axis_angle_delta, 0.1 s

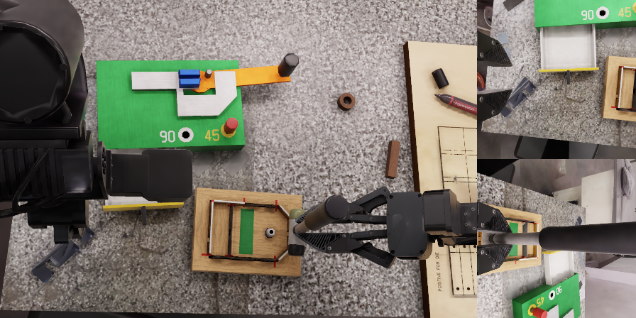R 306 -138 92, -22 80 -56, 96 27 0, 14. L 228 158 127, 1 0 -100, -94 -34 0, 30. Camera 142 55 866, 28 -9 -96, 30 -94 18

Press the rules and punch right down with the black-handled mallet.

right position: 0.0 0.2 -0.6; rotation: 0.80 0.10 -0.59 0.5; gripper: 0.0
left position: 0.0 0.0 0.0; gripper: 3.0
